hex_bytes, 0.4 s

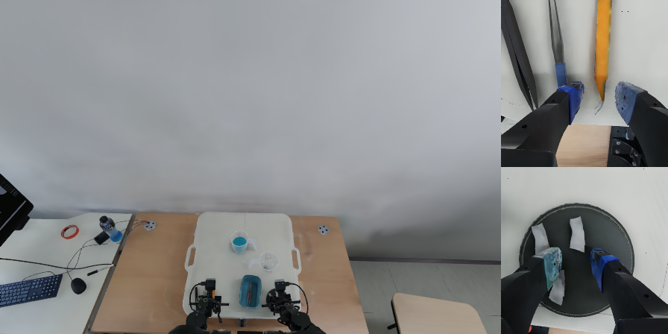R 165 1222 350, -5 85 52, 99 0 11, 24. L -136 1215 327, -1 94 34, 100 1 -1, 28. Camera 1238, 2 72 70, 100 -3 0

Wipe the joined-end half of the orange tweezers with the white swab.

7FE7FF81C80180A802BCF7D27FB8798007FF800B1E
